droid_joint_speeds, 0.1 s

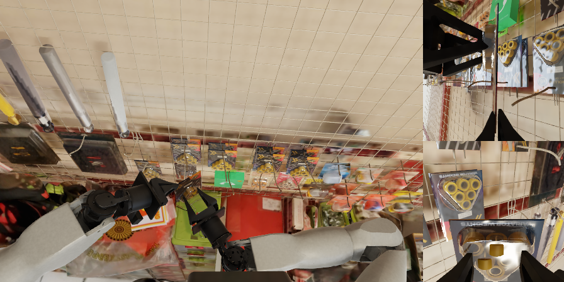R joints -60 -37 84 140 116 9 66, 420 102 507, 83 55 0, -55 83 1, 42. L joints -44 94 59 -140 -79 -39 -4, 413 146 589, 47 -70 -54, 83 55 0, 3. Camera 79 53 1434, 49 -1 -87, 0 -100 1

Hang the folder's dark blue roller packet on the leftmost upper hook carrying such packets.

[-0.02, 0.01, -0.02, -0.03, -0.03, 0.00, -0.01, 0.83, -0.01, 0.03, -0.01, 0.04, -0.02, 0.01, -0.03, 1.00]
